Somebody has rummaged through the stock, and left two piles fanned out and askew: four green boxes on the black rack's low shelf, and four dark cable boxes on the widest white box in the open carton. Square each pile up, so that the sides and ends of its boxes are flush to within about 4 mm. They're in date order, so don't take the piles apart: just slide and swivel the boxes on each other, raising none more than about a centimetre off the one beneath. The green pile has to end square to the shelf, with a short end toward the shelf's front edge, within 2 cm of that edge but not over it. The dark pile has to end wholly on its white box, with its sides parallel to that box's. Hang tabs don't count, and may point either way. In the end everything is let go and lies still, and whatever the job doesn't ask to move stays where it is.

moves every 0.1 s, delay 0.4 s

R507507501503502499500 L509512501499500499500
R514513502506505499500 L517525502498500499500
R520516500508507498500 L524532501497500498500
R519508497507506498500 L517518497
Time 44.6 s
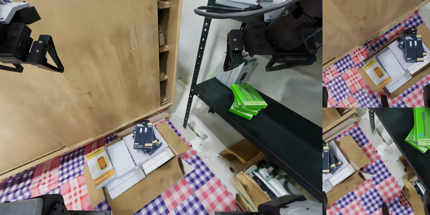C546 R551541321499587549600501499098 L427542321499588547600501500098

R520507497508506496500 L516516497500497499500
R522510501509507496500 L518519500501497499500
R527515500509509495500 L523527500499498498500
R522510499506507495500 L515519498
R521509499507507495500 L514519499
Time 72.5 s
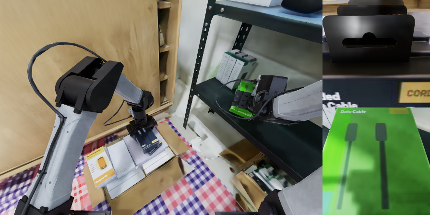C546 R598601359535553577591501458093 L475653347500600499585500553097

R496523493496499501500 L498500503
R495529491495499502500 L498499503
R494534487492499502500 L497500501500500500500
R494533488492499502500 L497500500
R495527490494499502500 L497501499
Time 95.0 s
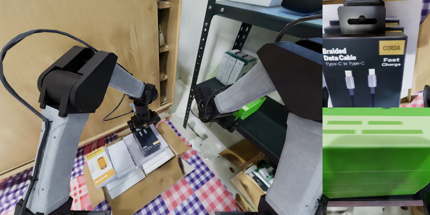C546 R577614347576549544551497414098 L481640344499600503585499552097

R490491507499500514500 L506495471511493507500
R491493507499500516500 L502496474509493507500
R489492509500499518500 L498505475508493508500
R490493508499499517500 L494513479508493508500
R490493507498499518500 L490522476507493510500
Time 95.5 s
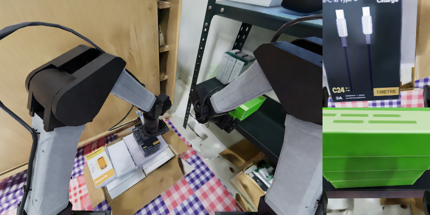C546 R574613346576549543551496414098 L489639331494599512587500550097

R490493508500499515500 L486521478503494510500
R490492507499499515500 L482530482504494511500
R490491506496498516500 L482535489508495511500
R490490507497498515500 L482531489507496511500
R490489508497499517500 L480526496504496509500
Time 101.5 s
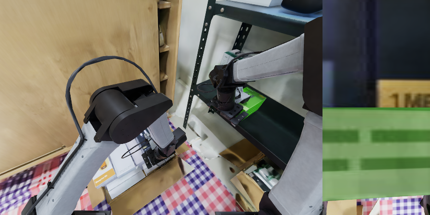C546 R571613343535593513553492415098 L493661321478593530584502554098

R500500501500500500471 L499501500499500499467
R501500501500500500471 L498502501498500498467
R504500503501500501486 L497502504498500498483
R507499506 L498502506
R510499507502500502500 L499501507498502498500
R512499509504501502500 L499501508499502498500
R511498511505500502500 L500501509499503497500
R510498509504500502500 L500501510500502497500
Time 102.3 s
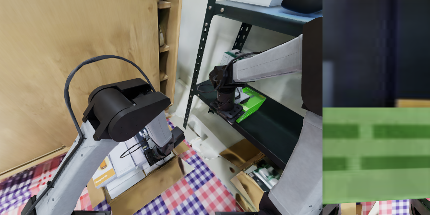C546 R571614343535593513553492416069 L491661322477593529583503556065

R508498507503500502500 L501501508499502498500
R508498506503500502500 L502500506500502499500
R508498507503500502500 L504500505501502499500
R508498507503500502500 L504499504502502499500
R506498507503500501500 L504499504
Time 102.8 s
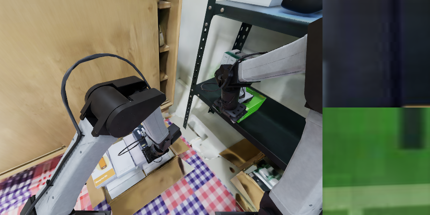C546 R575614345533593515553495415069 L489662325479594528583502556065

R506497506503501501500 L504499504
R505497506503501500500 L503499504
R505497505503501500500 L503499504
R506497505503501500500 L503499504
R505497504 L503499504
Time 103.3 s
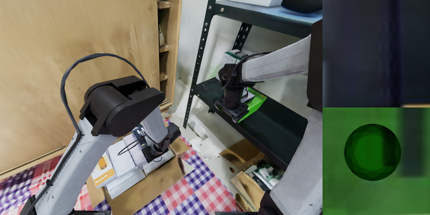C546 R576615346530594517554498416069 L489662325479594528583502556065

R505497504 L503499504
R505497504 L503499503
R505497504 L502499502
R505497504 L502500502
R505497504 L502500502
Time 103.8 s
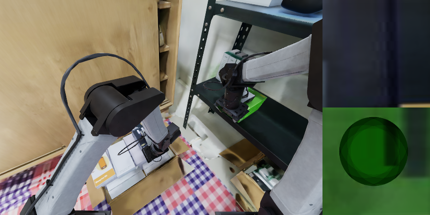C546 R576615347529594517554499416069 L489662325479594529583501556065

R505497504 L502499502
R505497503 L502499502
R504497502 L502499502
R502498501 L502499502
R502498501 L502499502
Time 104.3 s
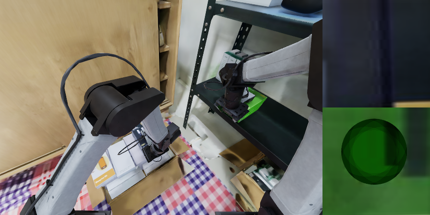C546 R576615347529594518554499416069 L489662326480593529584501555065

R502498501 L502500501
R502498501 L501500502
R502498501 L501500501
R501498501 L501500501
R501498501
R501498501
R501498501
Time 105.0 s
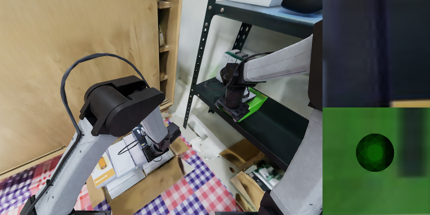C546 R577615347529594518553500415069 L489662326480593529584501555065

R501498501
R494491497501501498500 L504494493
R487485492502501497500 L507488485
R483482490506497494529 L507475482502501498534
R481480490510493492529 L507466479502502494534
R483482492510492492514 L504468481502502494517
R487484489509491492500 L495469485502501493500
R489486486509490491500 L488471487502501493500
R489486485508490491500 L483473488501501494500
R490485485508490490500 L480474489501503494500
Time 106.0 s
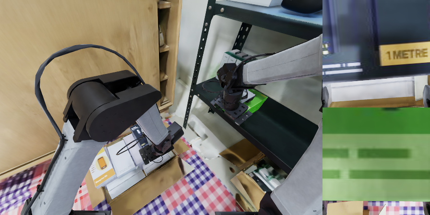C546 R574611345533591525556503417097 L492652323484592534586496551097

R492485485508489490500 L474476490500504494500
R494486485507490490500 L473481488499505495500
R495485484507489490500 L472484488500506494500
R496486484508489490500 L470487486500507494500
R496487484507489490500 L470490485499507495500
